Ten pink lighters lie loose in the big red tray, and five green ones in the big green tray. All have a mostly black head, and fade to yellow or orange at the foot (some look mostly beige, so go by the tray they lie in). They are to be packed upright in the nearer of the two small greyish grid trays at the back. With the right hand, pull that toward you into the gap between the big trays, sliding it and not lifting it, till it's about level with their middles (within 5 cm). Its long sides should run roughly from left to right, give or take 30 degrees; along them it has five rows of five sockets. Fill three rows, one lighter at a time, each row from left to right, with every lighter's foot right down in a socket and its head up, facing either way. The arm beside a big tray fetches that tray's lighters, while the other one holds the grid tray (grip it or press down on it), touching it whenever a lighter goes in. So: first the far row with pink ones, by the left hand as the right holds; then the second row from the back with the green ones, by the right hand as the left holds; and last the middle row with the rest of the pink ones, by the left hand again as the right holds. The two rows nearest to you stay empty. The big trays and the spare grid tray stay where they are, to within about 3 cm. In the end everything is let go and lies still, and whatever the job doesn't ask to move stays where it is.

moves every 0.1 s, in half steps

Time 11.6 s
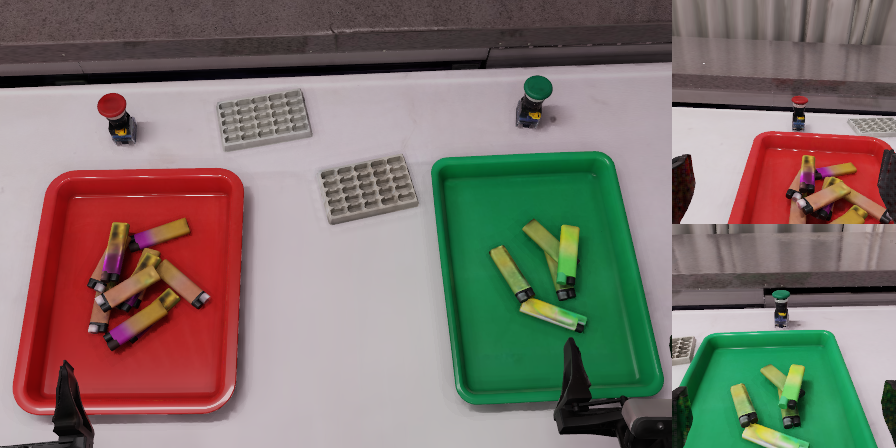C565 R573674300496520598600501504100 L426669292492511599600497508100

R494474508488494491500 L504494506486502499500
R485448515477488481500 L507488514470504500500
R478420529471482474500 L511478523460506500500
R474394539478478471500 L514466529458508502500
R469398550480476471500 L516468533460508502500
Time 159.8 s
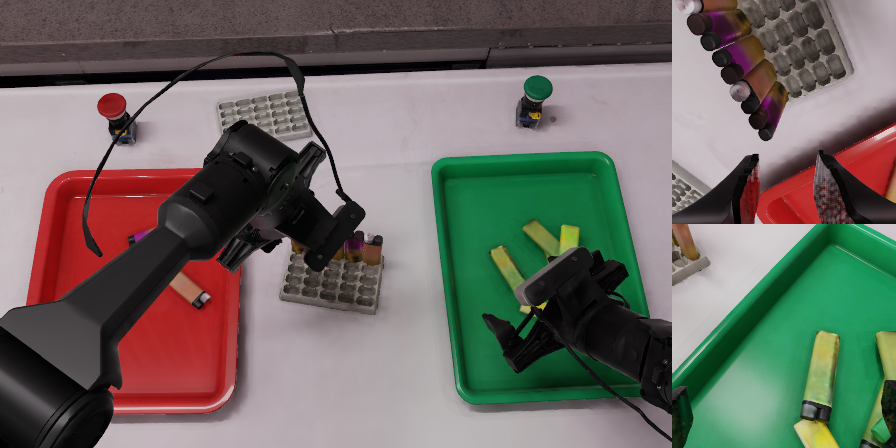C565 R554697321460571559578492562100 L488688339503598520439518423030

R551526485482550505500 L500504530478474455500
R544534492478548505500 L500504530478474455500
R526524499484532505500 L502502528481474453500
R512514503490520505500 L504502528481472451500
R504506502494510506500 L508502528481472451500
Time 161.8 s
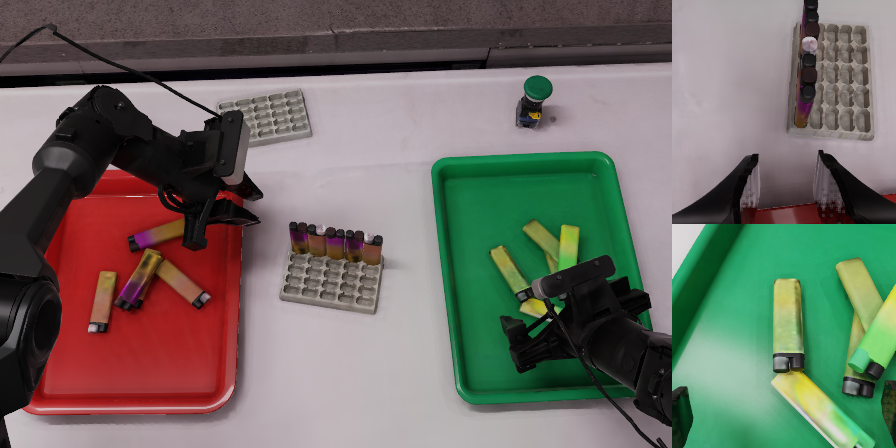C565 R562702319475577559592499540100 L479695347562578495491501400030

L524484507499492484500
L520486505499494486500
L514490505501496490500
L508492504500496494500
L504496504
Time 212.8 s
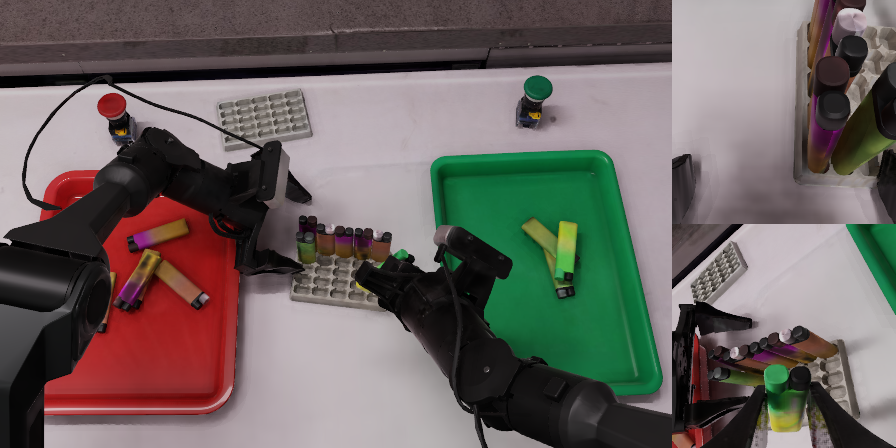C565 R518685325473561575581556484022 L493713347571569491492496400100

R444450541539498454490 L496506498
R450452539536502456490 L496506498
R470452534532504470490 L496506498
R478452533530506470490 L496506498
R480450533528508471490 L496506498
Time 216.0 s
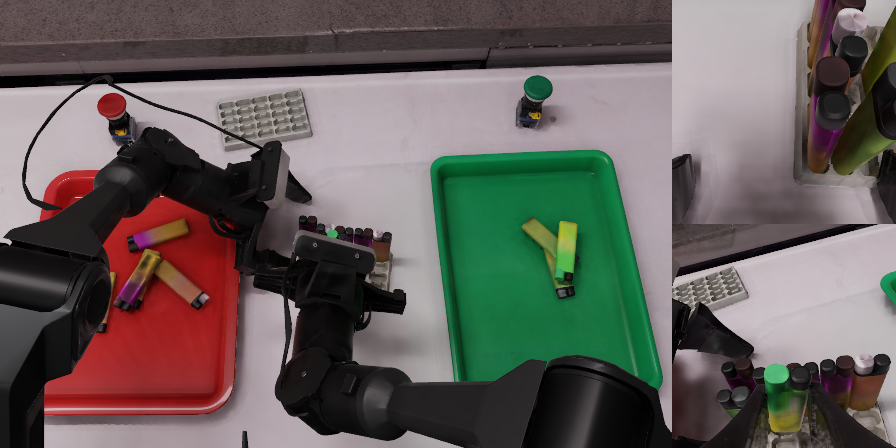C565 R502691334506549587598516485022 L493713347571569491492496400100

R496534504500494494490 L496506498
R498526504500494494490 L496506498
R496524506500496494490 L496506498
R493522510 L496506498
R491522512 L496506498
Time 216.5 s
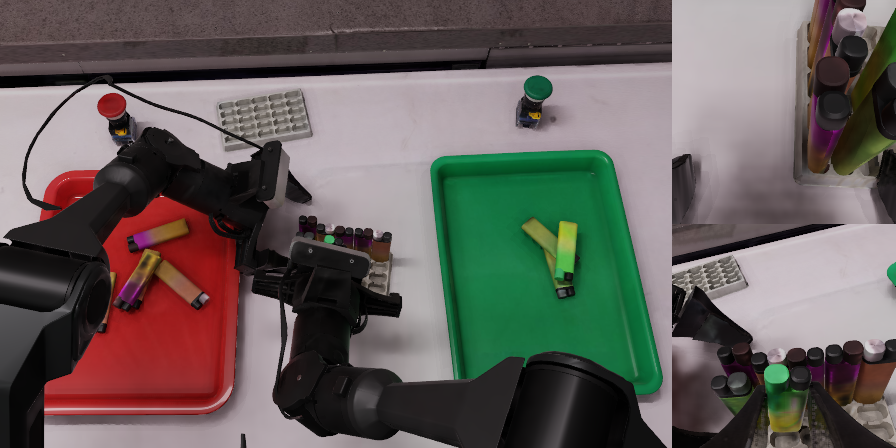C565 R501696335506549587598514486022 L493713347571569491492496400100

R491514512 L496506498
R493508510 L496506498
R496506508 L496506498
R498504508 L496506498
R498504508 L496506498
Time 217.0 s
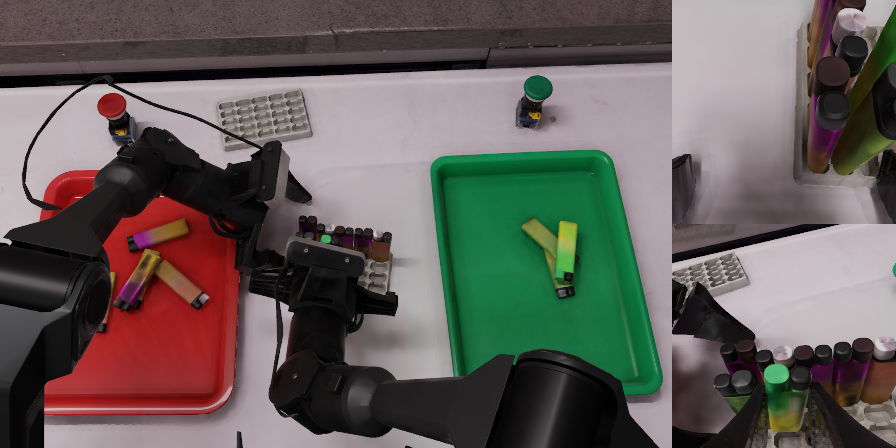C565 R501697336506549587598513486022 L493713347571569491492496400100

R498504506 L496506498
R498502504 L496508498
L496506498
L496506498
L496506498
L496506498
L496506498
L496506498
L496506498
R498502500 L496506498
R498504500 L496506498
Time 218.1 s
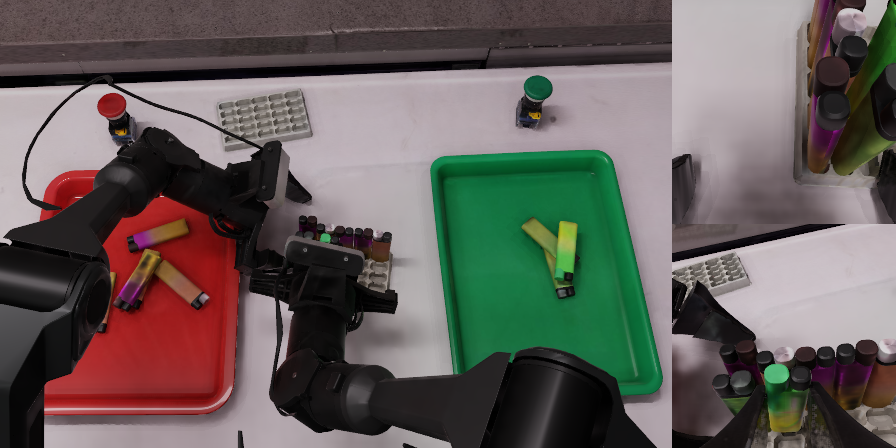C565 R500697336506549587598513487022 L493713347571569491492496400100

R498508502 L496506498
R498508500 L496506498
R502508500 L496506498
R506508498 L496506498
R510508499 L496506498
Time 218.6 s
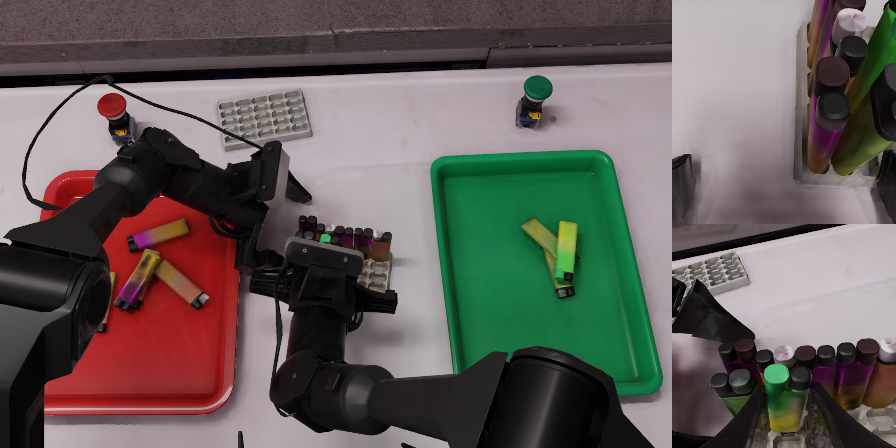C565 R501698336506548588598512487022 L493713347571569491492496400100

R512510497 L496506498
R514510497 L496506498
R514510497 L496506498
R512510497 L496506498
R510510495 L496506498
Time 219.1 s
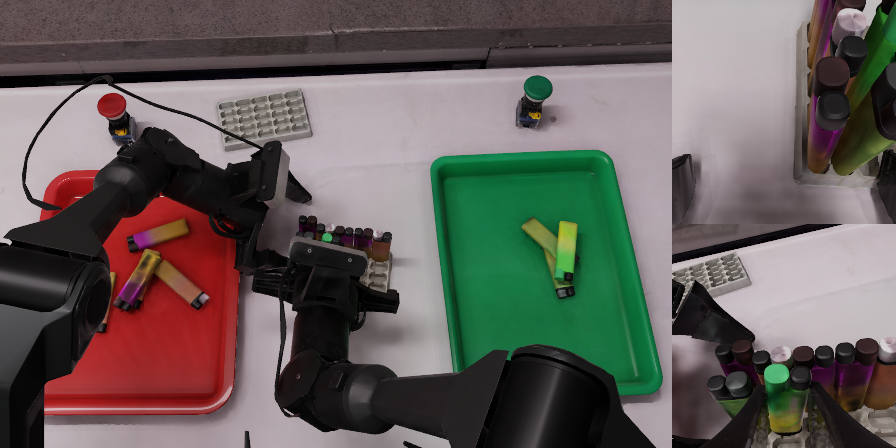C565 R501698337504548588598514487022 L493713347571569491492496400100

R506512494 L496506498
R504516494 L496506498
R502516496 L496506498
R500514496 L496506498
R498512496 L496506498
R496510498 L496506498
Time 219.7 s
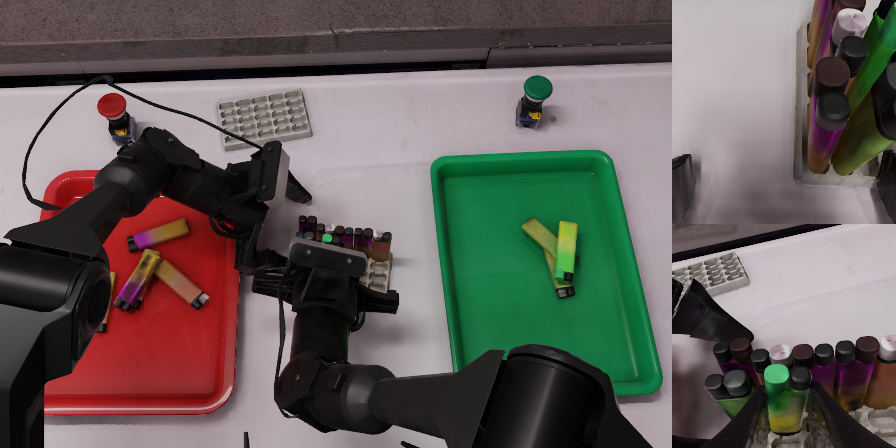C565 R501699337505547588598514487022 L493713347571569491492496400100

R496510498 L496506498
R498510498 L496506498
R498512496 L496506498
R498512496 L496506498
R498510496 L496506498
R498512496 L496506498
R498510496 L496506498
R498510496 L496506498
R498510496 L496506498
R498510498 L496506498
R498510496 L496506498
R498510496 L496506498
R500510496 L496506496
R500504498 L496506496
R502498498 L496506498
R504496496 L496506498
R508492496 L496506496
R510494497 L496506496
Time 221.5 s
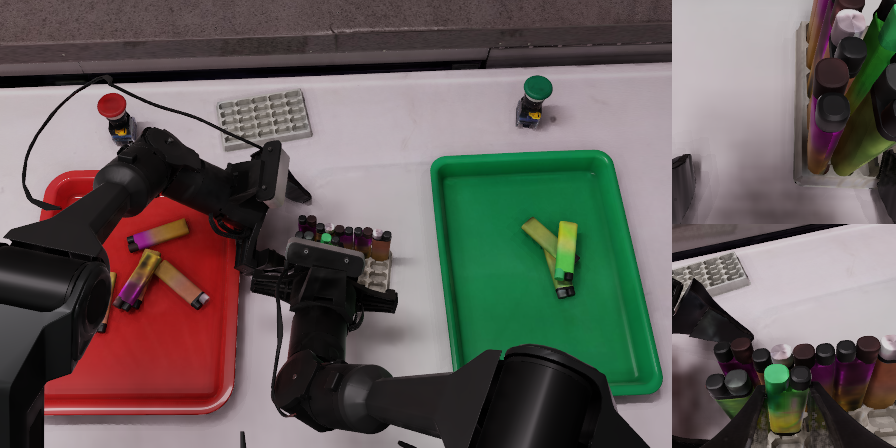C565 R501699337505547588598513487022 L493713347571569491492496400100

R512496497 L496506498
R512498495 L496506498
R512500495 L496506496
R508500496 L496506498
R506504496 L496506498
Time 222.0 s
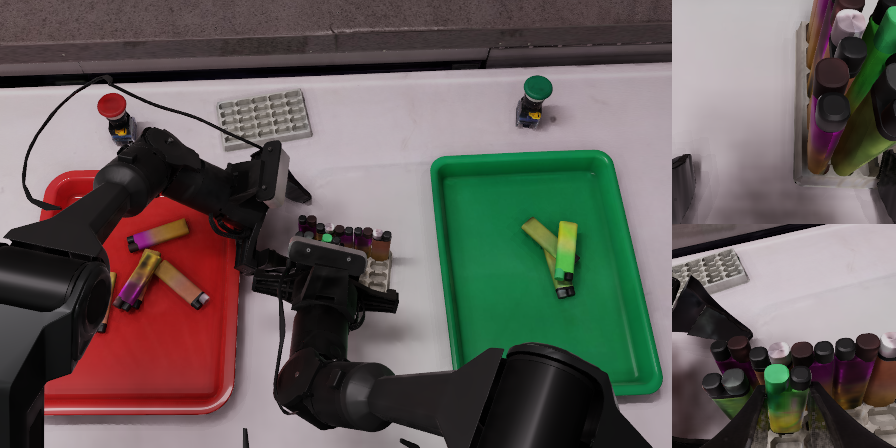C565 R501700337505548587598513487022 L493713347571569491492496400100

R502506496 L496506498
R500508496 L496506496
R498502496 L496506496
R498500498 L496508498
L496506498
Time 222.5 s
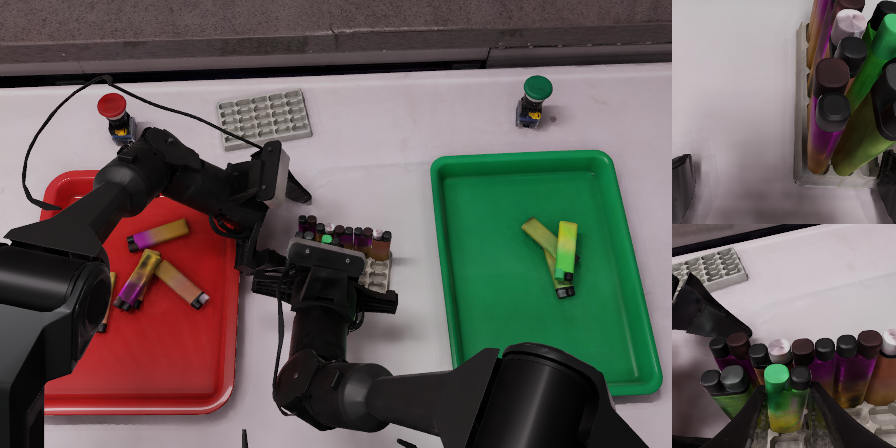C565 R501700337505548587598513487022 L493713347571569491492496400100

L496506498
L496506498
L496506498
L496506496
L496506498
L496506498
L496506498
L496506498
L496506498
L496506498
L496508498
L496506498
R500500500500500500514 L496506498
R500500500500500500509 L496506498
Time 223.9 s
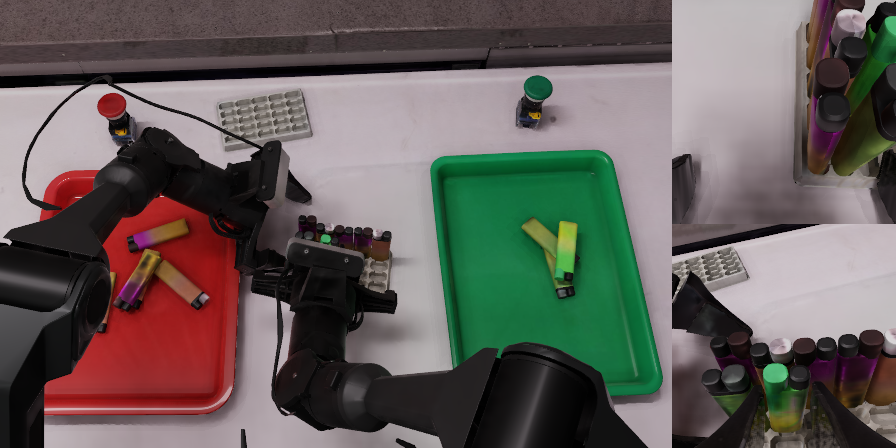C565 R500701337505548587598513487028 L493713347571569491492496400100

R500500500500500500505 L496506496
R502496500 L496506498
R502494500 L496506498
R502494500 L496506498
R501488490 L496506498
R497480480 L496506498
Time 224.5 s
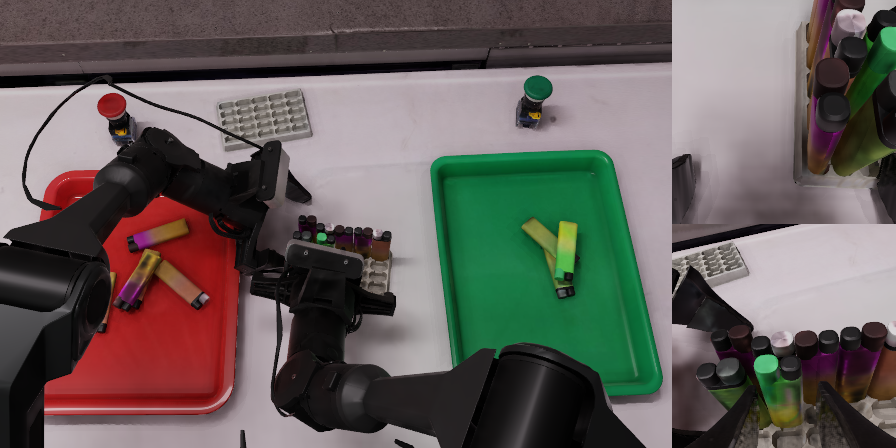C565 R500701336505549587598513487031 L493713347571569491492496400100

R498472468 L496506498
R500464462 L496506498
R504462454 L496506498
R507462448 L496506498
R537466454498496494500 L496506498
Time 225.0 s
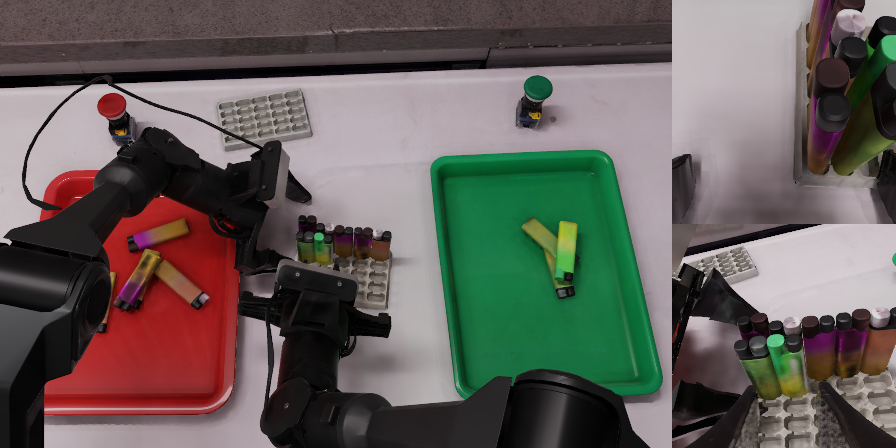C565 R498695328504549587598514488031 L493713347571569491492496400100

R564466465497494490500 L496506498
R577472476497492488500 L496506496
R583484486493492488500 L496506498
R589496493491490485500 L496506498
R588502499489490483500 L496506498
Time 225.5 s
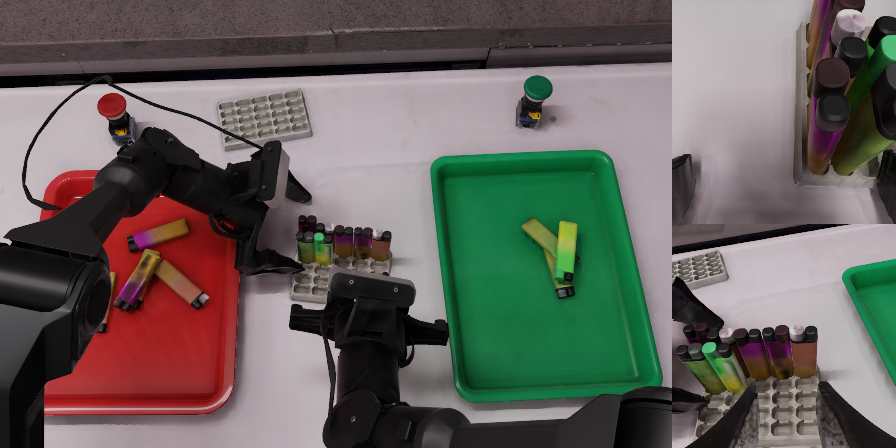C565 R514689323503552585599509491031 L493713347571569491492496400100

R588508501489492483500 L496506498
R588510501489494483500 L496508498
R586512499489494483500 L496506498
R588516499489496485500 L496506498
R588520499489498485500 L496506498
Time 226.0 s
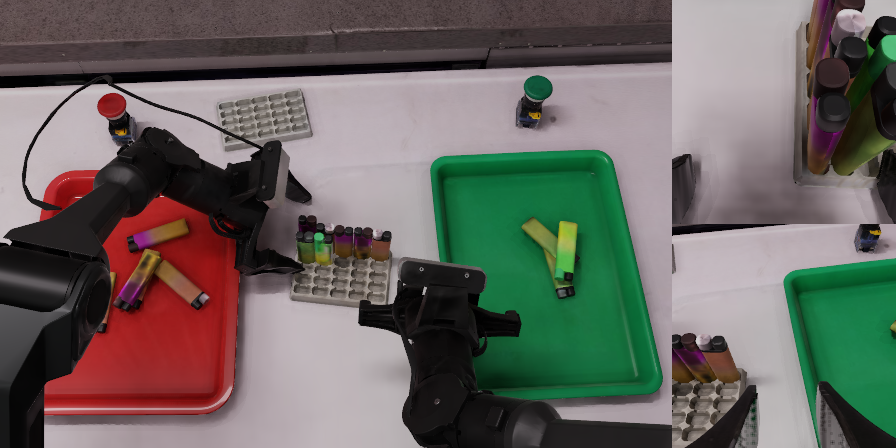C565 R532688323507557582600502491031 L493713347571569491492496400100

R586522499489500487500 L496506498
R586524499489502487500 L496506498
R588526497489502487500 L496506498
R586528497487504487500 L496506498
R584532497485504487500 L496506498
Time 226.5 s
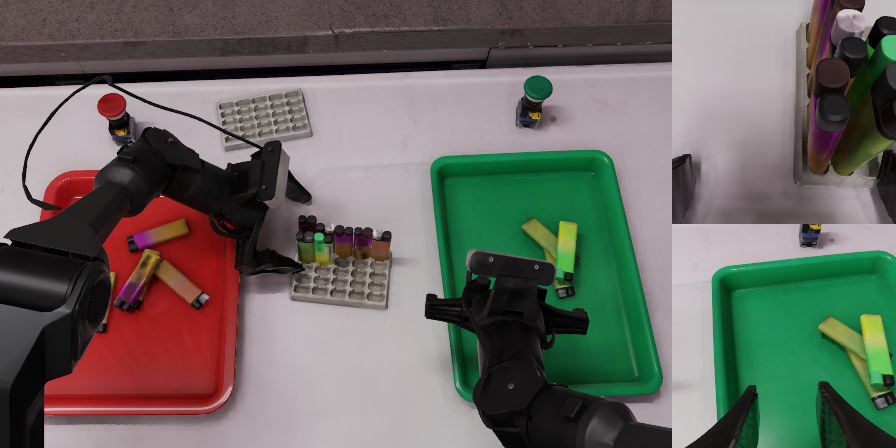C565 R550689324514560579599496486030 L493713347571569491492496400100

R582534496483506487500 L496506498
R574536494483506487500 L496506498
R554532493485502489500 L496506498
R542536496484500491500 L496506498
R534538498484500491500 L496506498
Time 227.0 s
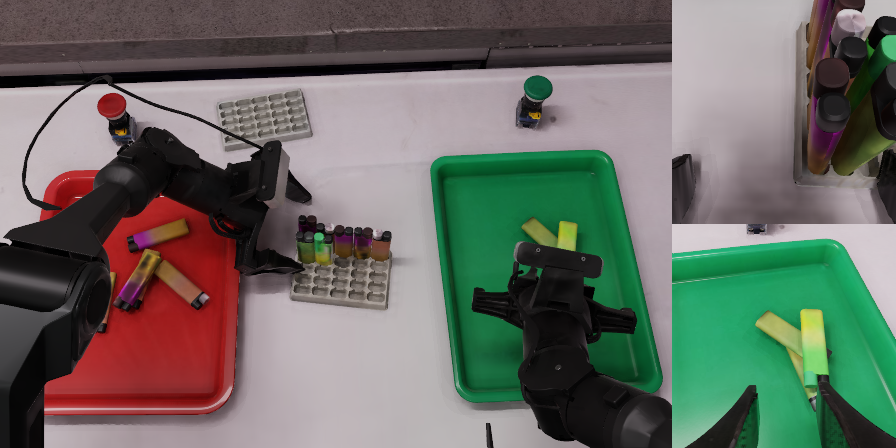C565 R563691324521564574597491480030 L493713347571569491492496400100

R528540498482500491500 L496506498
R524540495482498493500 L496506498
R520540495482498493500 L496506498
R516540495482498493500 L496506498
R514540493482498493500 L496506498
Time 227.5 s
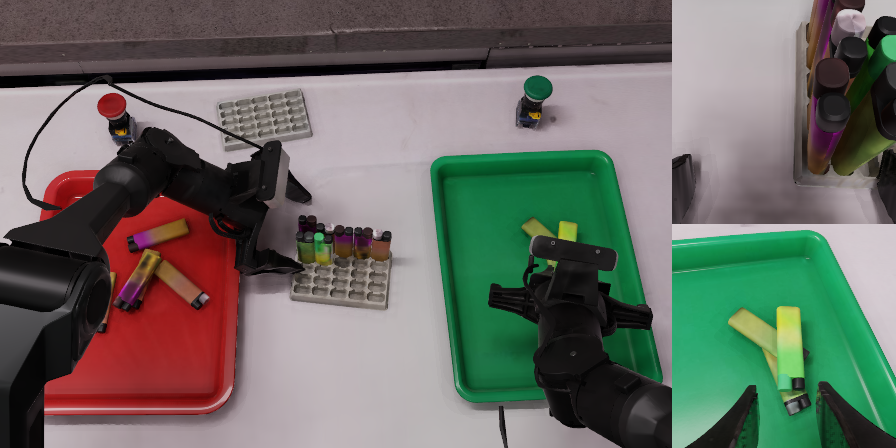C565 R568693325525566571597487478030 L493713347571569491492496400100

R512538495484498495500 L496506498
R512536495484498495500 L496506498
R508534494486498497500 L496506498
R502530494488496497500 L496506498
R498528494488496497500 L496506498
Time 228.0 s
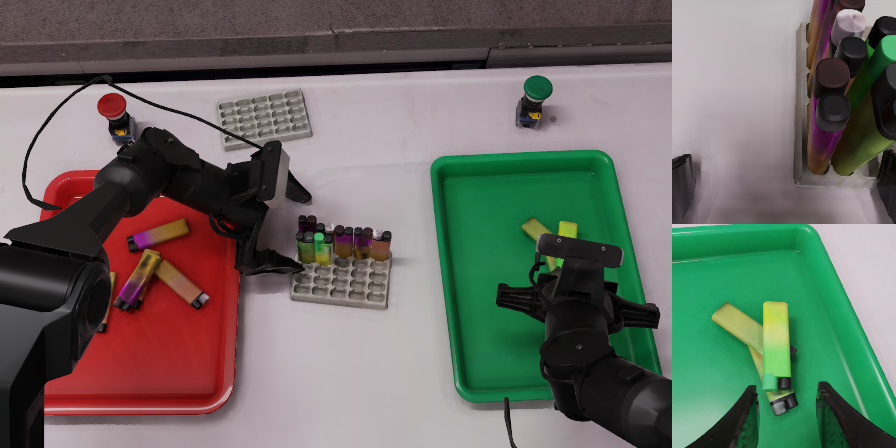C565 R571695325527567569596485478030 L493713347571569491492496400100

R496528494488496497500 L496506498
R496528494488496499500 L496506498
R496528494490498499500 L496506498
R496522494492498500500 L496506498
R498514496 L496506498
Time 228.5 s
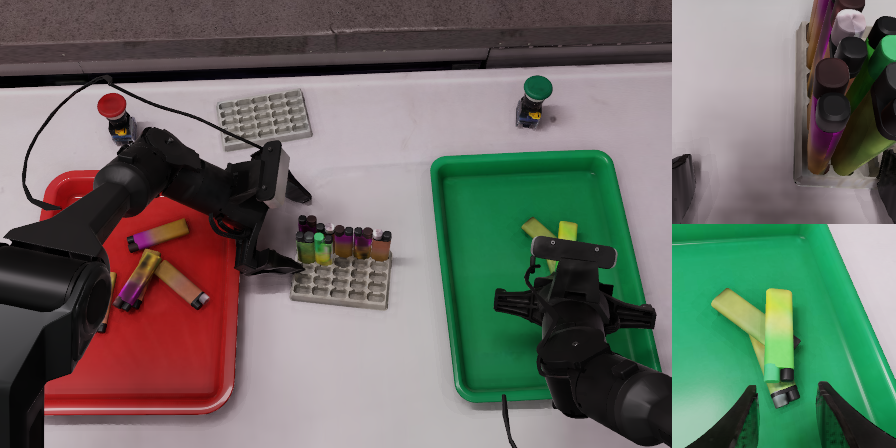C565 R571698325526570567596483480030 L493713347571569491492496400100

R498506498 L496506498
L496506498
L496506498
L496506498
L496506498
L496506498
R507512514504502500504 L496506496
R512522529506502500500 L496506498
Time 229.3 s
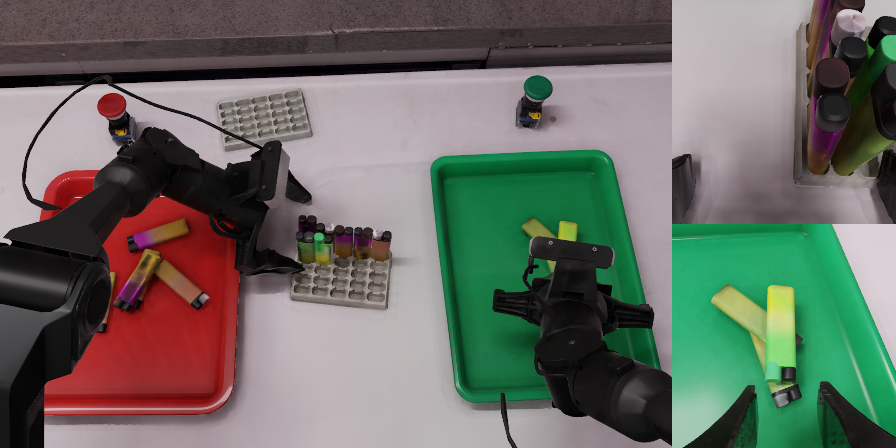C565 R571699326527570566596482480033 L493713347571569491492496400100

R511518527506502500500 L496508496
R507518524506500502500 L496506498
R509518523506500504500 L496506498
R509518521506500504500 L496506498
R509516517504502502500 L496506498
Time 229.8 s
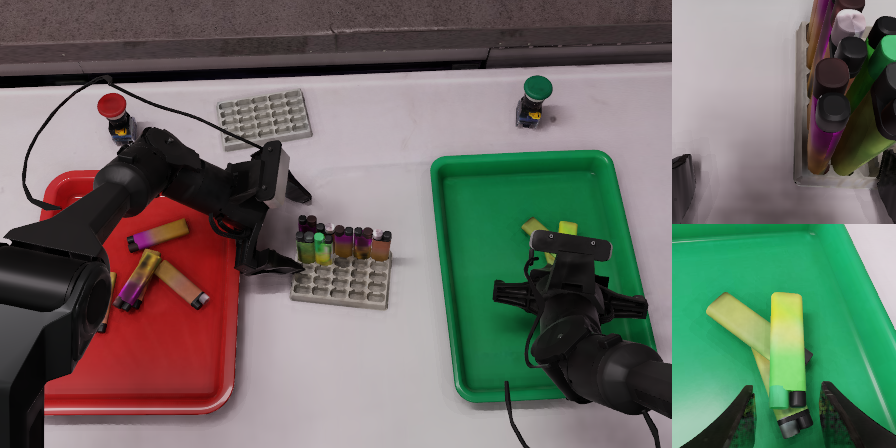C565 R572705330524569568597485480034 L493713347571569491492496400100

R509512513 L496506498
R509510511500504500500 L496506498
R509508511 L496506498
R509506513 L496506498
R507502516504504500500 L496506498
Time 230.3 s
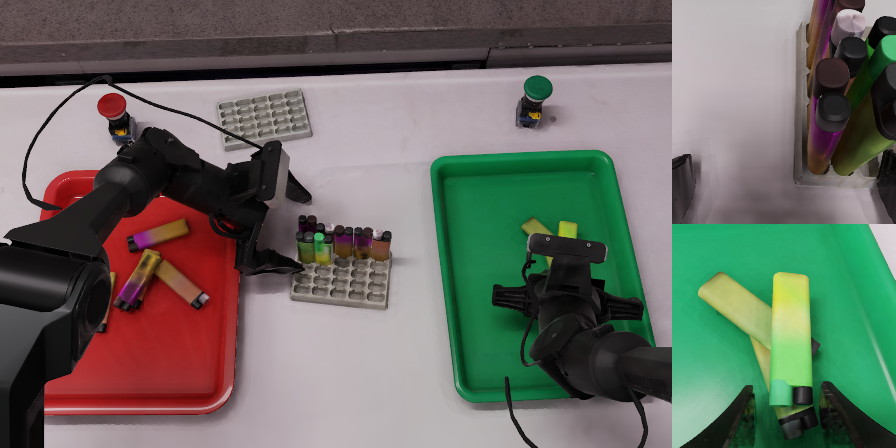C565 R572710330524572565597485481034 L493713347571569491492496400100

R507496516504504500500 L496506498
R507488516506506500500 L496506498
R507486514506504500500 L496506498
R507484514508504498500 L496506496
R505484512508504498500 L496506498
